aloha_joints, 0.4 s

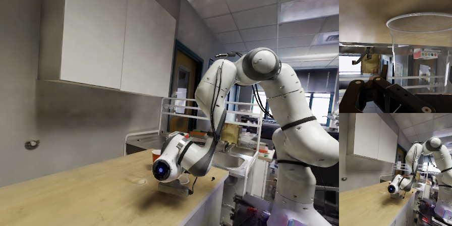R joints 27 25 3 -132 -71 99 156, 472 0 66, 26 -92 -30, 96 27 -1, 88. Camera 85 759 389, 54 -84 -5, -83 -55 9
[0.471, 0.430, 0.048, -2.306, -1.231, 1.733, 2.730, 1.00]

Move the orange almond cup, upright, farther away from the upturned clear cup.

[0.541, 0.488, 0.107, -2.119, -1.075, 1.622, 2.668, 1.00]
